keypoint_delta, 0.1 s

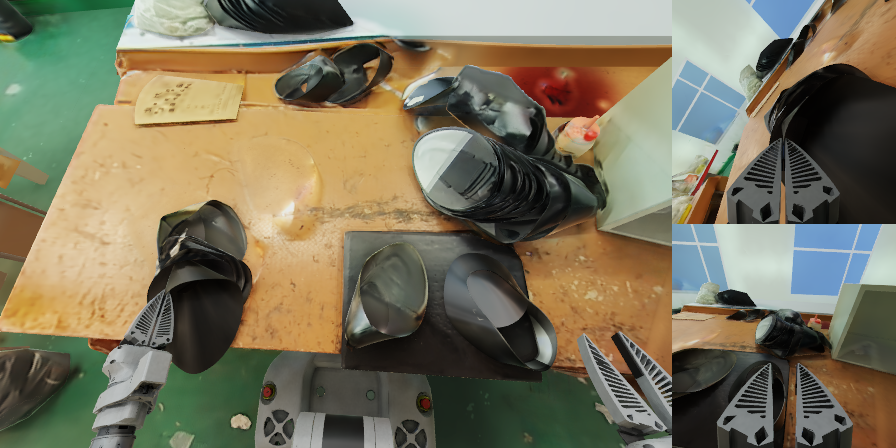R 387 471 -19, -3 43 90, 100 -3 5, 42. L -411 610 71, -15 37 92, 63 75 -21, 2. Camera 668, -4 93 37, 100 4 0

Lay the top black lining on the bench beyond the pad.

R500500500495500500504500500 L513497465499497501505504499
